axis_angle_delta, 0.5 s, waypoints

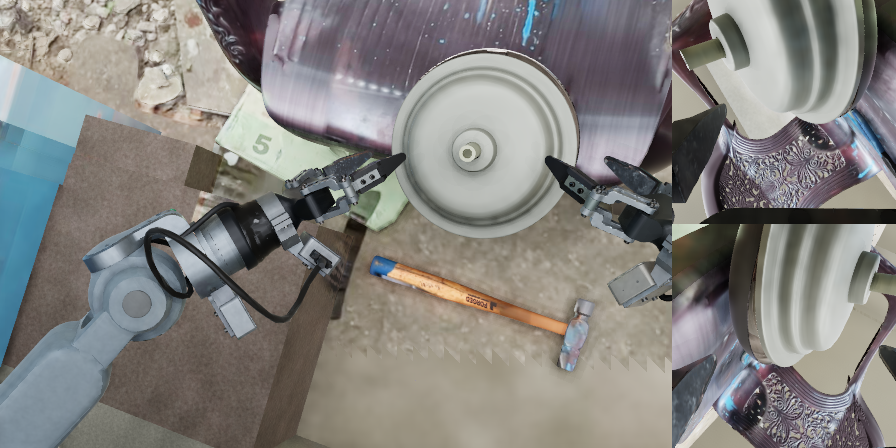R 438 -237 303, 63 68 -38, -13 57 81, 101. L 449 -47 293, 52 -79 -33, 21 49 -85, 101. Camera 304 -200 1071, 9 26 -96, 2 -97 -26

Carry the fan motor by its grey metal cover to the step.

right position: 1.9 3.2 -2.4; rotation: 0.58 0.81 -0.08 1.1
left position: 1.7 -3.2 -2.0; rotation: -0.10 0.99 0.05 1.4
